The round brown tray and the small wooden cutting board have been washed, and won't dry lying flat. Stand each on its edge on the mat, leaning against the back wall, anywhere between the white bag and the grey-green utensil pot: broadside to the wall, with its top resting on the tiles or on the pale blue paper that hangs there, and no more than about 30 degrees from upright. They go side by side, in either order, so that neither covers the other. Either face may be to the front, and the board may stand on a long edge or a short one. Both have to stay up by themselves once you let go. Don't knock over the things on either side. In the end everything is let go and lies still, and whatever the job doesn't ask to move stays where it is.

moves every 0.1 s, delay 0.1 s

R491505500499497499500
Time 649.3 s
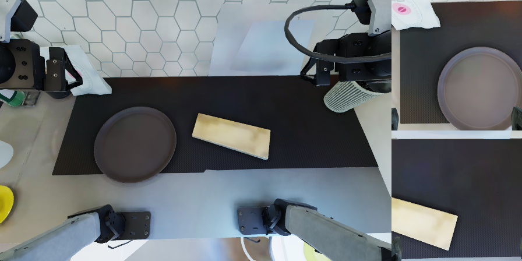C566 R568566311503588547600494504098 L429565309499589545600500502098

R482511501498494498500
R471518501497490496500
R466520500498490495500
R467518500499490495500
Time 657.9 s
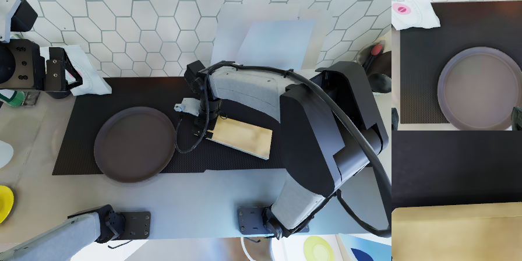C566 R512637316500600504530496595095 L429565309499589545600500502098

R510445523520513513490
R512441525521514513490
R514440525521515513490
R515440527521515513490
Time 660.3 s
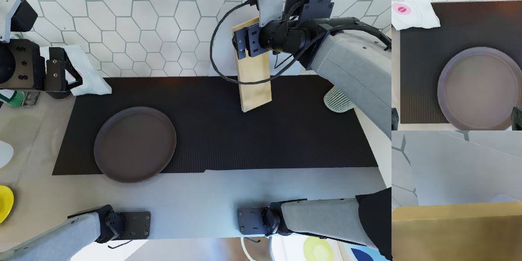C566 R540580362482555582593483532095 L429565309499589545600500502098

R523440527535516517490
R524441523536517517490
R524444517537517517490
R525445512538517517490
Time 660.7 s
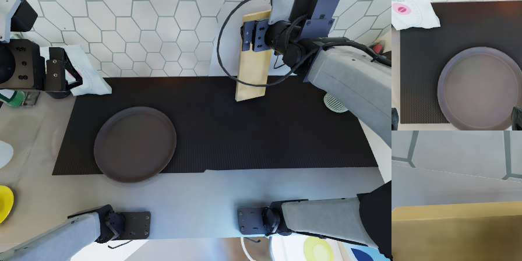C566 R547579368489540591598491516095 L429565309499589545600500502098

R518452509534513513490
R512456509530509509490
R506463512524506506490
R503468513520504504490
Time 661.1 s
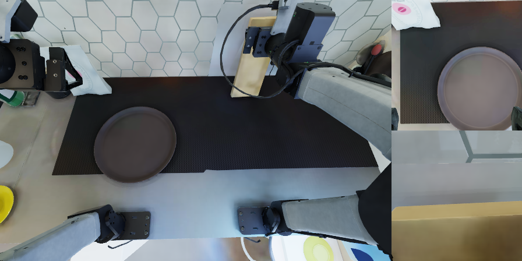C566 R551582369496530595600499505095 L429565309499589545600500502098

R503466511518504503490
R502474510512503503490
R502481510508503503490
R501485511505503502490
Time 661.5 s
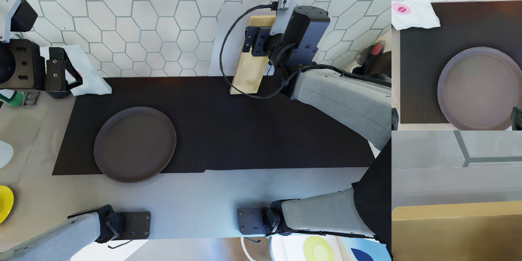C566 R552582371497526596600499504095 L429565309499589545600500502098

R501486510505503502490
R501489508504503502490
R501492507503503502490
R501494508502503502490
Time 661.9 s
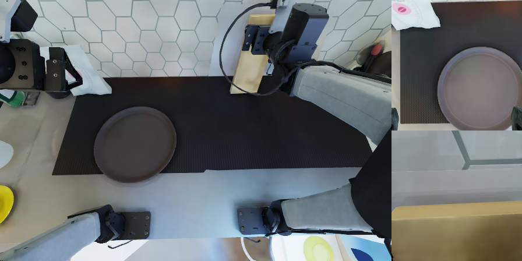C566 R552583373497527596600499503095 L429565309499589545600500502098

R501497508501503502490
R501500507500503502490
R501502507499503502490
R501502506500503502490
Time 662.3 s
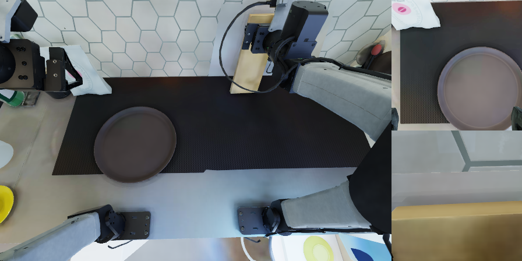C566 R552583374497529596600499503095 L429565309499589545600500502098

R501501505500502502490
R501501503501502502490
R501501504501502502490
R501501504501503502490
R501501504501503502490
R501501503501502502490
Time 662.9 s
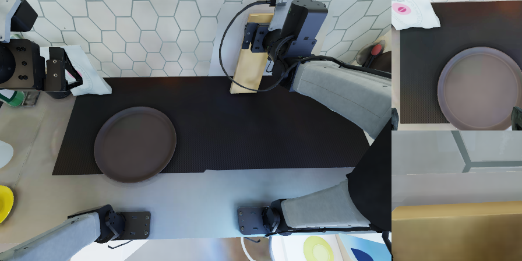C566 R552583375497529596600499503095 L429565309499589545600500502098

R501501503501502502490
R501501503
R501501503501502502514 L500500500500500500460
R501501503 L500500500500500500460
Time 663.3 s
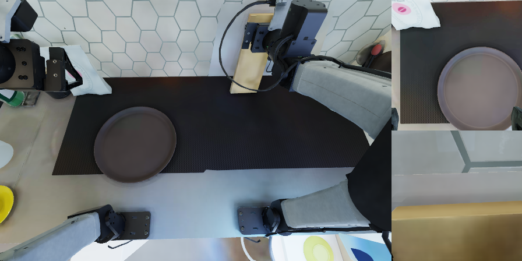C566 R552583375498529596600499503095 L429565309499589545600500502088

R501501503 L500500500500500500461
R501496502 L500500500500500500480
R500488501504501500500 L500500500500500500490
R500487500504501500500
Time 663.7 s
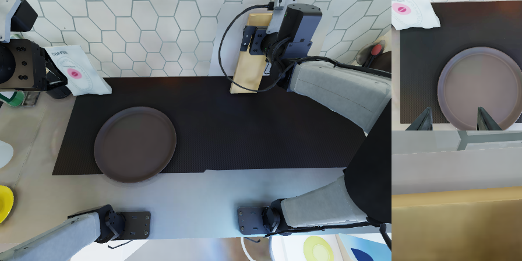C566 R552587375498532595600501502098 L429565309499589545600500502039

R500487500504501500500
R501488500504501500500
R501488500504500499500
R500489500503500500500
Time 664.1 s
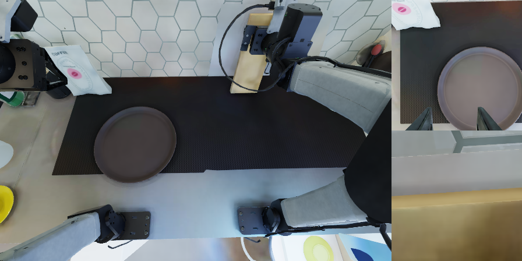C566 R552586376499531595600501500098 L429565309499589545600500502039

R499488489502499499500 L496511498498500498500
R498487478501498498500 L493522496496501497500
R497489465496497499500 L490533493493502495500
R495498458490496500500 L488535493494503494500
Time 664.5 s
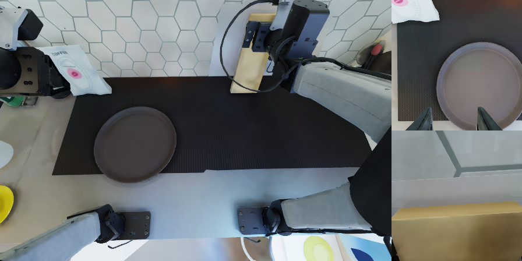C566 R553580373500527596600501500098 L428570308501591541600498503039

R494511465486496500500 L492525496497503495500
R489523464478495501500 L494524498498504494500
R484533461471494503500 L495524499498505494500
R476536456467493504500 L494528497496504493500
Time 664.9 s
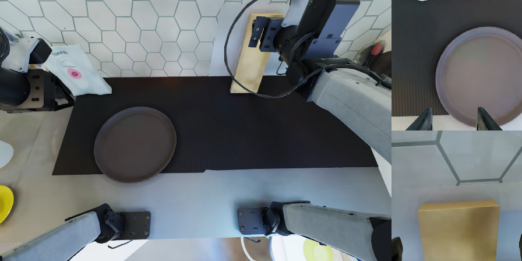C566 R553574362499532595600501500098 L424581305506594534600492504039

R471528453468492505500 L494529497495504493500
R475525460473493505500 L496522500496504494500
R474529460474494504500 L497520500497504495500
R472533459473495504500 L498519500497504495500
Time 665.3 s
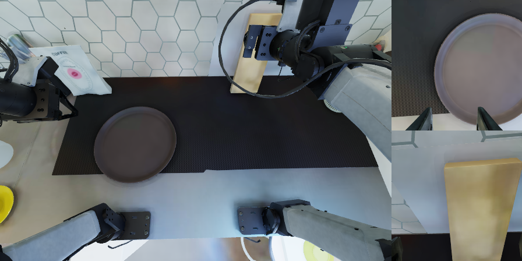C566 R546577352493551586600505505098 L421590304511596527599487503039

R469532458474495504500 L498521498496503494500
R469528458476496504500 L498521498496503494500
R470527458477497504500 L498520498496503494500
R469527458477497504500 L499519497496503494500
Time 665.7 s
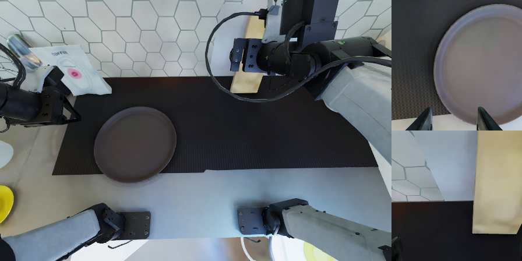C566 R535583342486566573599511509098 L420596303515596522599484502039

R480522468481499502500 L500513498497502495500
R480522469482499502500 L501513498497502495500
R478524468482500501500 L501513497497502495500
R471528464480498501500 L500517496496502494500
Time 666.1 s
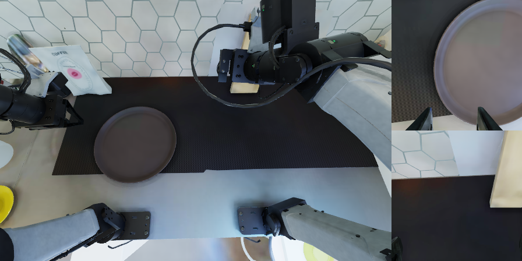C566 R527587333482575563598516510098 L419601303518596519598481501039

R479525471483499501500 L501513497496501494500
R481526473482500500500 L501513497497502494500
R478530473481500500500 L502512497497502494500
R470533469479498500500 L502515496496502494500
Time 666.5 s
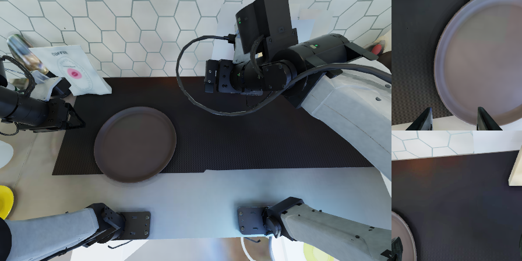C566 R518590326478581555598520510098 L417605303521597515598478502039

R478529473482498500500 L503512497496501495500
R480529473482499500500 L503512497496501494500
R477529472482499500500 L502512496496501494500
R470533468480498500500 L502514495495501494500
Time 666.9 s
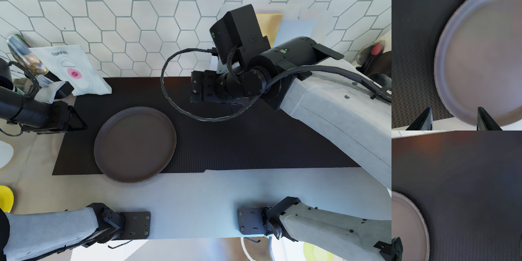C566 R510596320476586545597522510098 L417609303523596512597476502039

R477529473482498500500 L503511495496501494500
R479529473482499500500 L504511495496501494500
R477530472481499500500 L503512495496501494500
R471534469479498500500 L503515495495501493500
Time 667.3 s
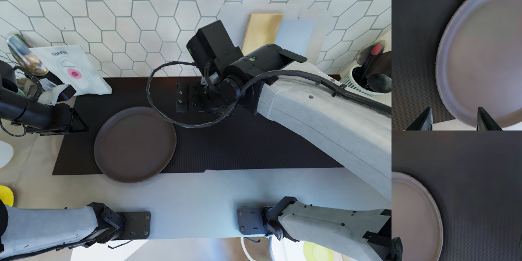C566 R501602314473590535596525509098 L416612302525596509597474502039

R478530473482497500500 L504512495496501493500
R481531473481498500500 L504511496495501493500
R481531474480498500500 L505511496495502493500
R478535473479497500500 L505513496495502493500
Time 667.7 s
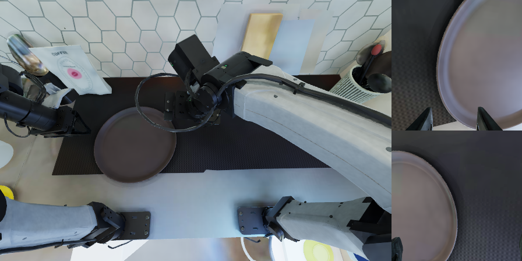C566 R493608309471593523596528508098 L416617302528596505596471503039

R480532474481497500500 L504510496496501493500
R486529477483497500500 L504508496497501495500
R490525482486498500500 L504508496498500495500
R492526484487498499500 L505508496498500496500
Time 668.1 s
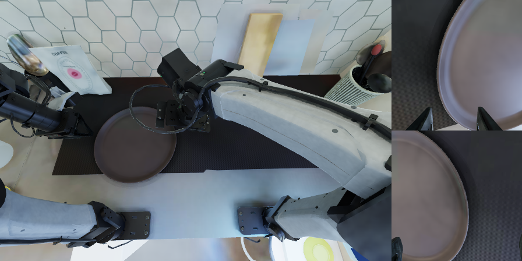C566 R487615305469594511595530506098 L415620302531595502595469502039

R494525484488498499500 L505508495498500495500
R495523483489497499500 L505507496498500495500
R497522483489498498500 L505506496498500496500
R499523483489498498500 L506506495498500496500
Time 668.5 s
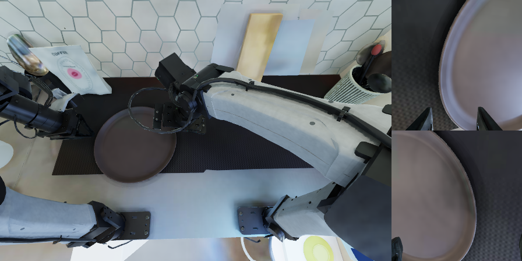C566 R484618304467594508594533505098 L415622302531595502595469502039

R500525482489498497500 L506506495498500496500
R501525482489497497500 L506506495498500496500
R503525481489497496500 L505504496498500496500
R504523482489498496500 L506503495498500495500
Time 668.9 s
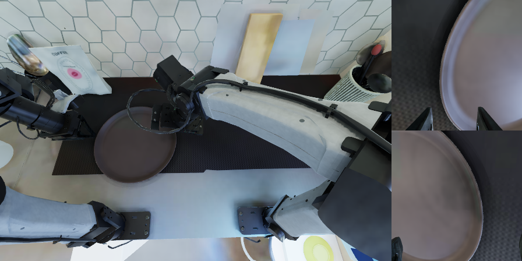C566 R482620304465594506594534505098 L415623302531595502595469502039

R506521482490498495500 L506503495498500495500
R506519482490498495500 L506502495498500495500
R506519482490498495500 L506502495498500495500
R507519482490498495500 L505501495498500496500
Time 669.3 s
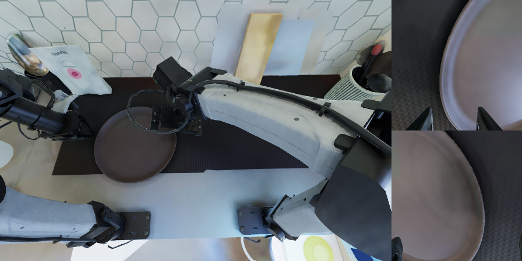C566 R482621304465594505594535505098 L415624302532595502595468502039

R507517484491498496500 L505500495498500497500
R507511487494499497500 L504499496
R504504492497499498500 L502499497
R502500497 L501500498
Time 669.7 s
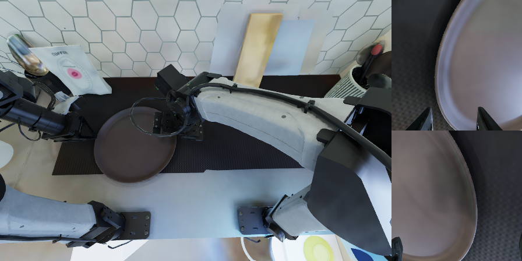C566 R483625300468595498595532504098 L416624301534594501594466503039

hold
R500498501
R499498502
R499498502
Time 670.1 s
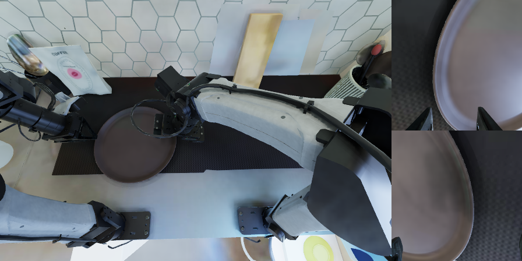C566 R484626299469595496595531503098 L417624301535594500594465503039

R499498502
R499498502
R499498502
R499498502
R499498502
R499498502
R499498502
R499498502
R499498502
R499498502
R499498502
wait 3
R499510501500500500460 L498510500
R498518500500500500460 L497518501
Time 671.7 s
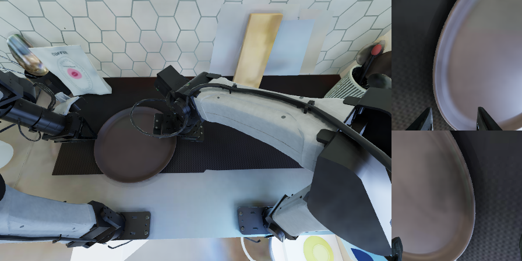C566 R483625299469595497595531504088 L417625301535594500594465503039

R498524500500500500461 L496522501
R501528497498500499481 L495520503
R502528495497500498490 L495517504
R502524496 L496514504
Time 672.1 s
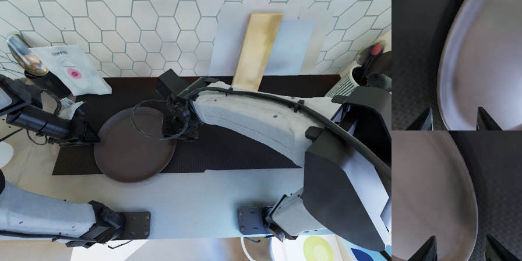C566 R482629300467595498594533504040 L416630300536593499593465504039

R502522496 L497513503
R503521496 L498512503
R503521495 L498511502
R504521495 L498511502
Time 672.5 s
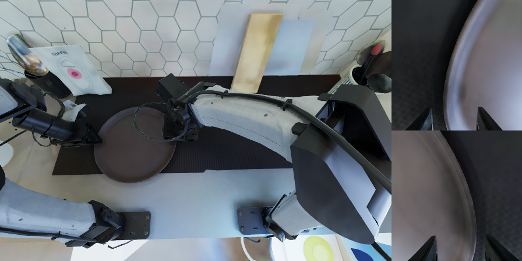C566 R482632301467594498594533504040 L416634300535594500594465504039

R504521495 L498511502
R504518494498500498500 L498508502
R504515494498500498500 L498505502
R504513494498500498500 L499503501
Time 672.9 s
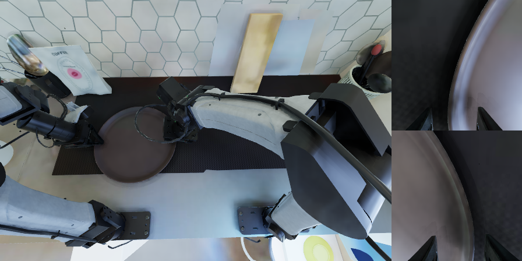C566 R482635301467594499594533505040 L416636301535594500594465504039

R504512494497501498500 L499502501
R505512493497501498500 L499502500
R505511494497501497500 L499502500
R503507496 L499502500
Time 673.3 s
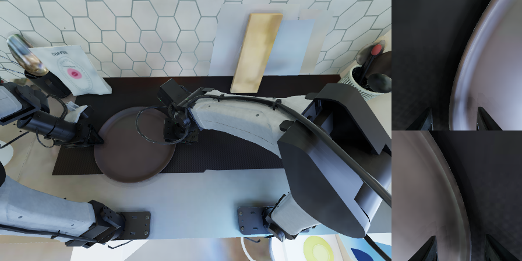C566 R482637300468595498594532504040 L416636301535594501594465503039

R501503498
R501502498
R501502498
R501502498
R501502498499500499460 L500500500500500500460
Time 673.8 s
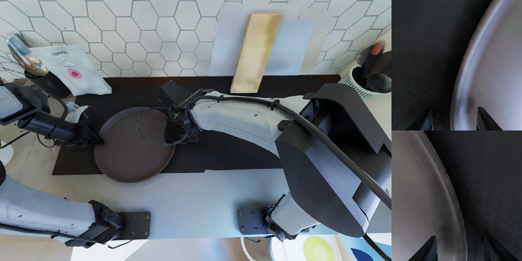C566 R483637300468595497595532504040 L416637301535594500594465503039

R501502498499500499460 L500500500500500500460
R501502498499500500484 L499500500500500500484
R502502498499501499488 L498501501500501502488
R502502498499501499488 L498501501500501502488
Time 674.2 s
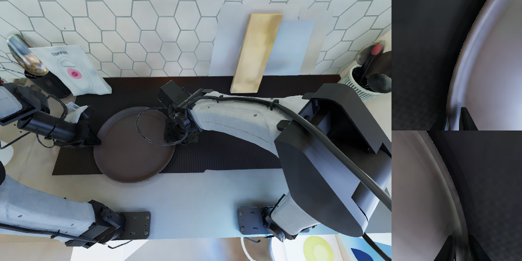C566 R482637299467594497594533504012 L416636301536593501593464503012

R502502498499501499488 L499501501500501501488
R502502498 L498501501
R502502498 L498501501
R502502498 L498501501
R502502498 L498501501
R501495499500500499490 L498494501501500501490
R500488500501500500490 L499488501
R502476504507500501490 L502476505507500501490
R503464510513501502490 L505465509513500501490
R512451520521501502490 L513452519521500501490
R519443531526501502490 L520445529526500501490
R528445539529501501490 L527448536528499501490
R533450542529500500490 L533453541528499500490
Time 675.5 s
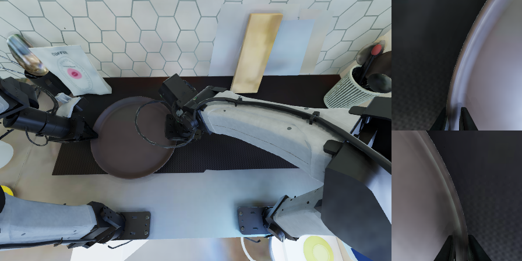C566 R485627303466593512594534509012 L419625305535593515594465497012

R533456543528500500490 L534460542528499500490
R530459543528500500490 L531462541528499500490
R524464539525499500490 L524467537525499500490
R523464540526500500490 L523467538525499500490
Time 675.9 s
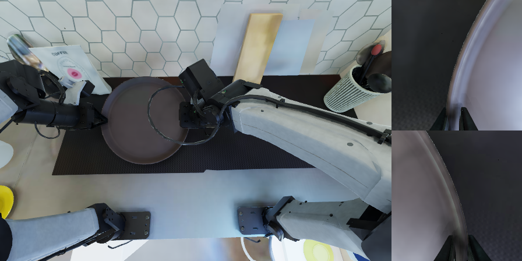C566 R495618313466589530594531515012 L429616314535588533594467490012

R525463542528500501490 L525466541527499500490
R522465538526500501490 L522467537525499500490
R522462542528500501490 L522464540527499500490
R522459546530499501490 L522461543529499500490
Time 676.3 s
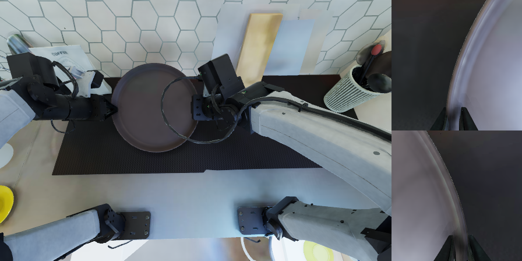C566 R503615321466583544594529519012 L437612322534582547594469485012

R519461541527499500490 L519463538527498500490
R518457543529499500490 L519459541529498500490
R517453545532499501490 L518455543531499500490
R513456539528500501490 L514457538528499500490
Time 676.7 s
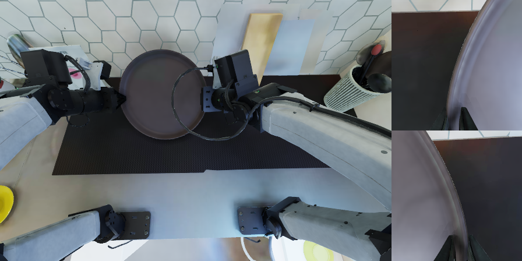C566 R509611330466574557594525524012 L443609331534573560594472480012

R511453541531500501490 L512454540530499500490
R511451545533500501490 L511452544532499500490
R509451550536500501490 L508452548535499500490
R504451552537500501490 L505453551537499500490
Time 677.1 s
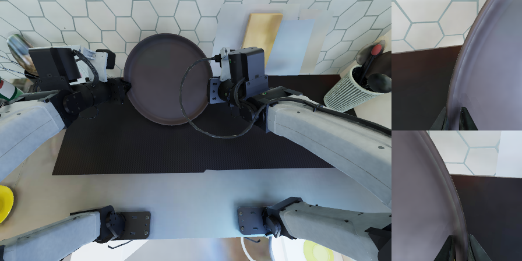C566 R513606340465562571594520528012 L447603340534560573594477475012

R500453552538500501490 L500455550537499500490
R499453551539500501490 L499454549539499500490
R500455550540500502490 L499456549539499501490
R500457549539500501490 L499459548539499500490
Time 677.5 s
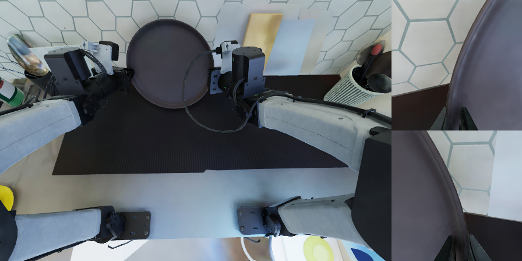C566 R514605353465544583594514532012 L448602353533543584594484471012

R501456536533500501490 L499458534532499500490
R500460523527500501490 L499462521526499500490
R500462515523500501490 L499463512522499500490
R501473513517500501490 L499475510517499500490
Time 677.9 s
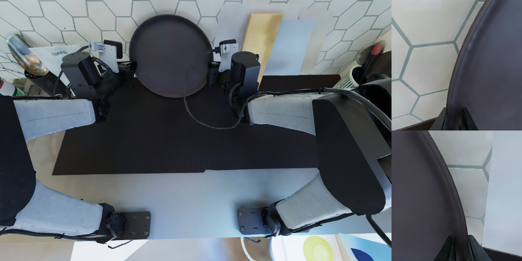C566 R514606362465530589594509534012 L448602361534528590594489468012

R501484510512500501490 L499486508511499500490
R501486509509500501490 L500487507509499500490
R501483508509500501490 L500484505508499500490
R502486508506500500490 L500487505505499499490
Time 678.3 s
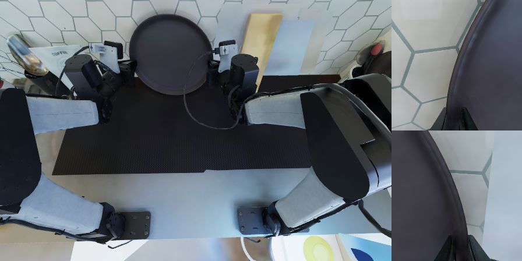C566 R514607364465526590594507534012 L448603363533524591594491468012

R502489507504500500490 L500491505503499499490
R502492508502500500490 L500493505502499499490
R501495508501500499490 L500496506500499499490
R501498508499500499490 L500499506499499499490
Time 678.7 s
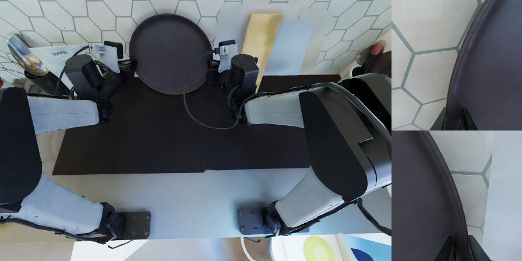C566 R514607364465525590594507534012 L448603363533523591594491468012

R501500507 L500500505498499499490
R502500506 L500500504
R502499506 L500500503
R502499506 L500500503
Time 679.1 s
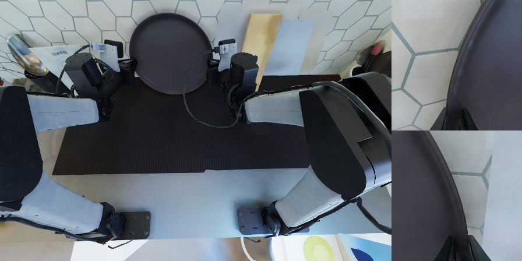C566 R514607365465526590594507534012 L448603364533524591594490468012

R502499505 L500499503
R502499505 L500499503
R502499505 L500499502
R501499504
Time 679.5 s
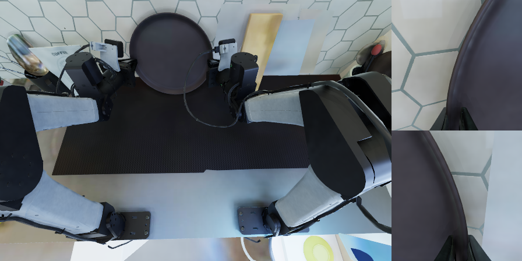C566 R514607365465526590594507534012 L448603364533525591594490468012

R501498503
R502499503
R501499502
hold
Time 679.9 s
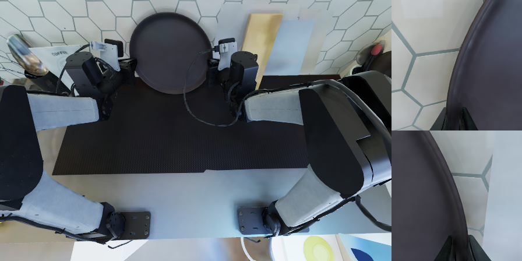C566 R514607366464527590593508535012 L447603365533525591594490469012

hold
R502499501
R502499501
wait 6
R501499501500500499533 L500499500500500500533
R501499501500500499533 L500499500500500500533
R499498500500500500523 L501499500501501500523
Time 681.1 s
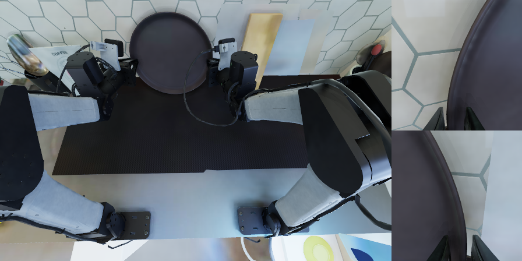C566 R514608366466528590594506534032 L447604365531526592595489471031

R496492500502498503500 L501498499501503500500
R495489500502498504500 L501497499502503500500
R496489500502498504500 L502497499502503500500
R495489500502498503500 L504497499502503500500
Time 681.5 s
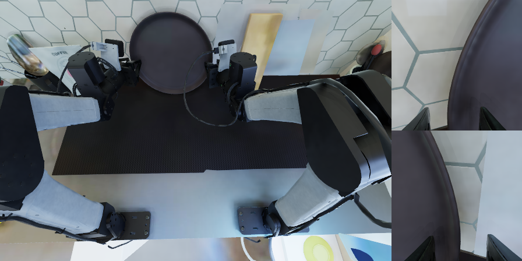C566 R515609366468530590594504532044 L447604365530526592595489472043

R496490500502498503500 L503497499501503501500
R497488492502498503500 L502496491
R499487484502499502500 L501494484
R500483470 L500489470
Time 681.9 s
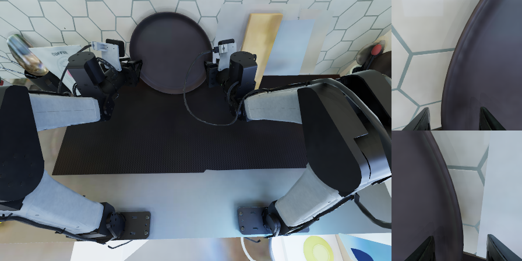C566 R515608366467529590594506533044 L448604364533526591594488469043

R501482459 L499481460
R500486465 L498479467503499501500
R501488467 L498480468
R504494470 L499487469
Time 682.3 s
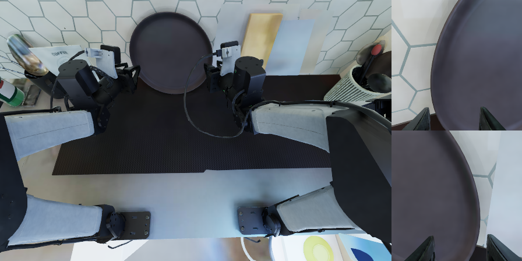C566 R514601356464525590593506536044 L449599354533524591594489468043

R506499468497502499500 L499490467
R505502477497502499500 L498492477
R505504481496502499500 L498494481
R504507482495502498500 L497499482497500500500
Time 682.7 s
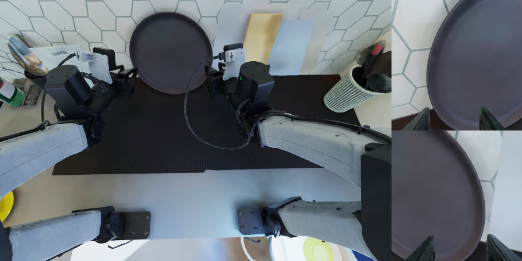C566 R514596348463522590593507536044 L449594347533522592594490468043

R504507481495502498500 L498499481497500500500
R504505482496502498500 L498497483
R505507485496502498500 L499498485
R505509486496502498500 L499500485
